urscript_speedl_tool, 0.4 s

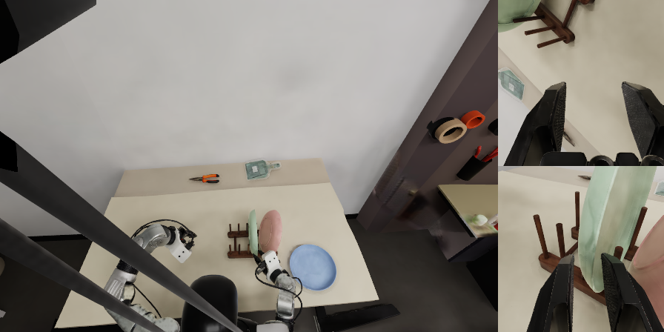R 51 909 415, -56 25 79, 82 2 57, 19. L -197 827 428, 44 82 36, -66 57 -49, 37. Camera 1020, 2 71 70, 100 -2 0

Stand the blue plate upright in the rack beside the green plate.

speedl(in_tool([-0.074, 0.032, -0.132, 0.05, -0.68, -0.85]), a=5) # right
rq_move(157) # right
speedl(in_tool([0.000, 0.000, 0.000, 0.00, 0.00, 0.00]), a=5) # left
rq_move(140) # left
